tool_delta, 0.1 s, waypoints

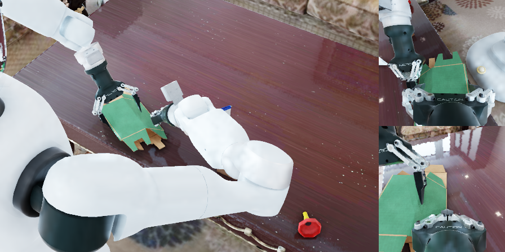R -118 1051 892, -43 69 58, 82 3 58, 0. L -188 1002 827, 42 81 -42, -83 15 -53, 101. Camera 1064, 0 78 63, 100 0 0

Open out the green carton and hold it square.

R498502501517500500500 L495478497489499491500
